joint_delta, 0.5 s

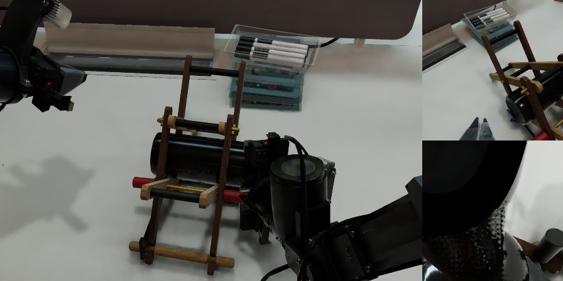R joints 26 118 56 46 5 99, 492 -60 79, 88 36 -31, -34 2 -94, 68. L joints -9 93 76 -13 24 15, 471 164 243, 71 -52 -47, -59 -81 0, 0. Camera -28 -56 625, 72 7 -69, 10 -100 0

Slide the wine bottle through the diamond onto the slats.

R498500501495497503516
